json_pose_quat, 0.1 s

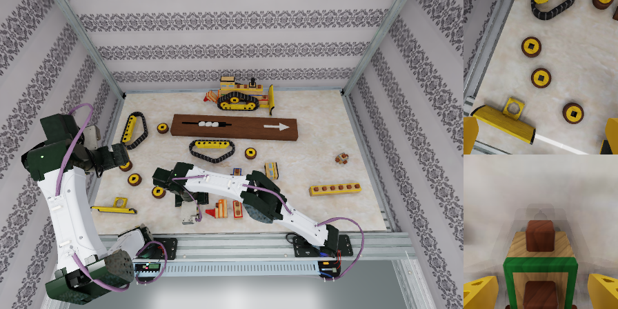R 163 156 17, 1 0 -100, -8 100 0, 66. L 215 390 258, 44 16 -88, 35 -94 0, 93. Camera -102 2 848, 49 1 -87, -1 -100 -1
{"right": {"position": [0.163, 0.156, 0.017], "rotation": [0.005, -0.041, 0.999, 0.000], "gripper": 0.066}, "left": {"position": [0.215, 0.390, 0.258], "rotation": [0.041, -0.954, -0.172, -0.240], "gripper": 0.093}}

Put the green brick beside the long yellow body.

{"right": {"gripper": 0.061}, "left": {"position": [0.215, 0.390, 0.257]}}
